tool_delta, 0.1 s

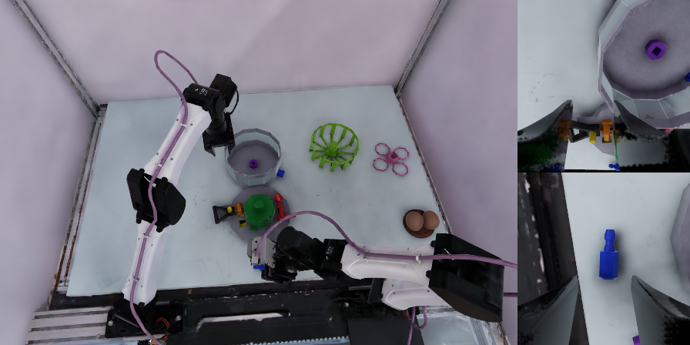R 20 889 200, -69 72 5, 8 0 100, 47. L -124 788 524, -4 96 26, 99 -1 17, 36. Camera 923, -1 87 49, 100 1 0

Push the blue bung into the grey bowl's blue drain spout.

R502503509497502502501 L500500500500500500499
